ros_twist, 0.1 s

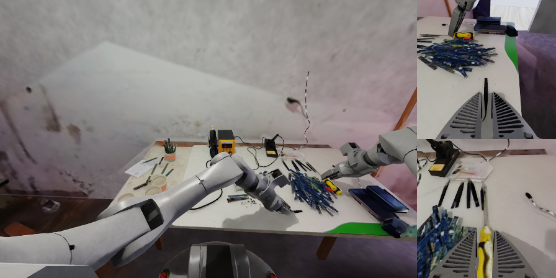R 424 -545 33, 56 7 -83, 3 -100 -6, 35. L 234 -282 24, 12 -71 -70, -99 -17 0, 21. Base. Camera -244 23 583, 89 2 -45, 2 -100 -1

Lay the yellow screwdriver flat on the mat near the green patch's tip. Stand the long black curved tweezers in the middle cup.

right_twist: {linear: {x: 0.007, y: 0.006, z: -0.029}, angular: {x: 0.00, y: 0.00, z: 0.00}}
right_gripper: {position: 0.035}
left_twist: {linear: {x: 0.003, y: -0.003, z: -0.006}, angular: {x: 0.00, y: 0.00, z: 0.00}}
left_gripper: {position: 0.020}
cmd_vel: {linear: {x: 0.000, y: 0.000}, angular: {z: 0.00}}
